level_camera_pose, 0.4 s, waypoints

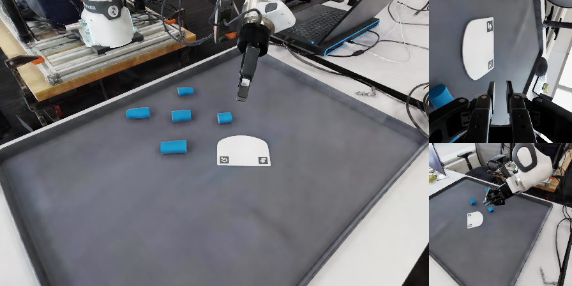R 66 374 522, -21 52 -82, 1 -84 -54, 17. Camera 478, 1 71 70, 100 -1 0
R517593380479552418501416446017

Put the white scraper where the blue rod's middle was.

R517593380478552417501416446017
